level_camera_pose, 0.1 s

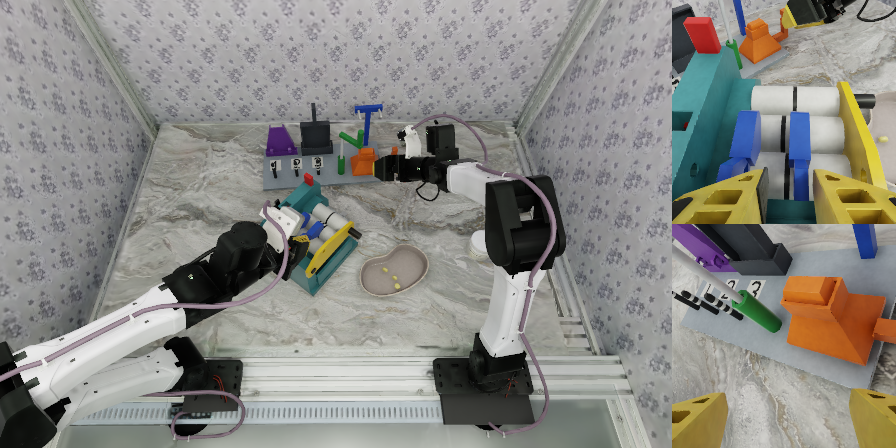R 121 755 610, -67 56 48, 74 49 45, 61. L -84 656 354, 52 49 70, 80 0 -60, 22. Camera 855, -1 86 50, 100 1 0
R530689402433556548574549545061 L479664338552549570580500440022

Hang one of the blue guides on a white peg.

R530689402433556548574550545060 L481666339554549568578501438022
